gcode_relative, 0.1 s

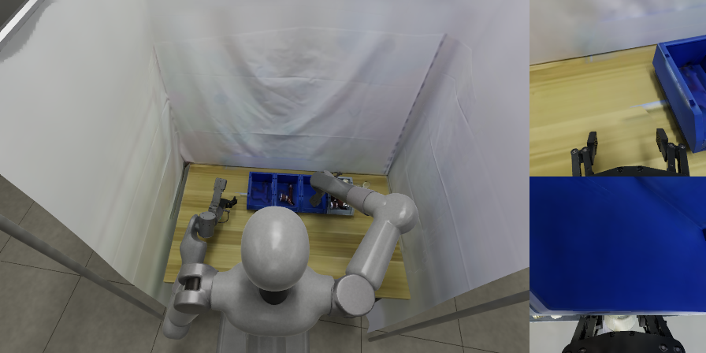R 583 -323 70, 43 -53 -73, 77 63 0, 37. L 458 218 89, 80 -12 -58, -15 -99 0, 70. Camera -190 33 1282, 55 1 -84, 7 -100 3

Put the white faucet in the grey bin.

T1 G91 G1 X0.0 Y-0.6 Z-2.6 A0.2 B1.1 C0.3 S25.0
